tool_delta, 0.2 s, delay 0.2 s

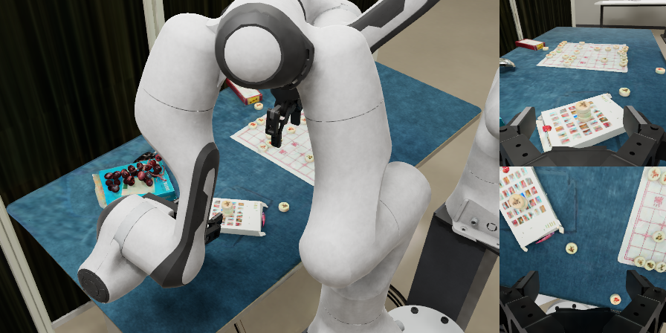R 80 747 981, 1 100 0, 50 0 86, 85. L -102 839 835, 46 30 84, 87 3 -49, 85. Camera 954, 0 65 76, 100 0 0

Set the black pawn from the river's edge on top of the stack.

L500502496497499498500
